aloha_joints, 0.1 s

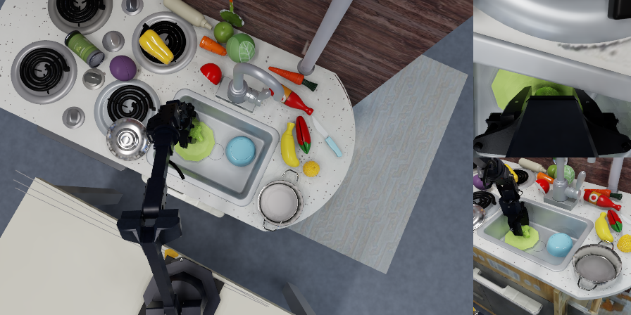R joints 28 40 3 -9 51 -73, 341 154 24, 2 -13 -99, 96 29 -2, 46. Camera 243 -9 905, 10 4 -99, 43 -90 0
[0.490, 0.690, 0.058, -0.163, 0.897, -1.266, 0.82]

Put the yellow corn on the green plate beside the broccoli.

[0.490, 0.655, 0.058, -0.161, 0.924, -1.284, 0.82]
